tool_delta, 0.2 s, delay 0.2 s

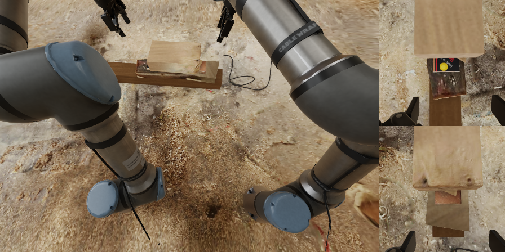R 117 441 599, -26 97 2, 10 1 99, 88. L -293 439 640, 26 97 -3, -10 0 -100, 87. Camera 769, -2 93 37, 100 2 0

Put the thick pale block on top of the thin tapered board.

R499500495500500500500 L498500497500500500501
